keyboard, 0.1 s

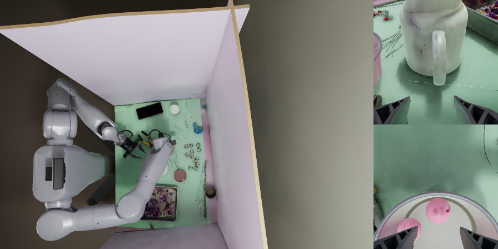R -142 1354 54, -3 99 10, 96 0 27, 33. L -277 1357 -10, 68 53 -51, -61 0 -80, 35. Camera 1418, -1 99 13, 100 1 0

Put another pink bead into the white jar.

R> f10 w1 x1
